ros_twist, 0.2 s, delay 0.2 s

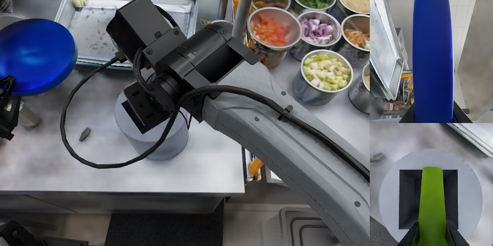R 287 45 224, 34 31 -89, 67 -75 -1, 24. L 290 318 212, 95 -32 2, -3 -1 100, 24. Camera 44 -37 667, 41 4 -91, 11 -99 0

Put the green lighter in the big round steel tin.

right_twist: {linear: {x: -0.007, y: 0.006, z: -0.045}, angular: {x: -0.29, y: 0.30, z: 0.02}}
right_gripper: {position: 0.013}
left_twist: {linear: {x: 0.000, y: 0.000, z: 0.000}, angular: {x: 0.00, y: 0.00, z: 0.00}}
left_gripper: {position: 0.013}
